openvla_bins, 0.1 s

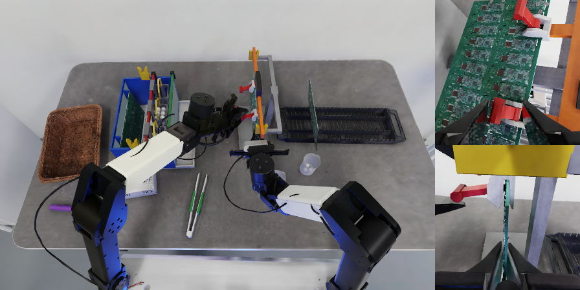R 120 -36 844, 0 -79 62, 100 -2 -2, 2. L 77 -88 815, 74 -25 63, 34 -66 -67, 31. Camera 870, -2 -48 -88

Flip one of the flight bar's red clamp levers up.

128 128 128 128 128 128 0 129 124 122 128 128 127 88
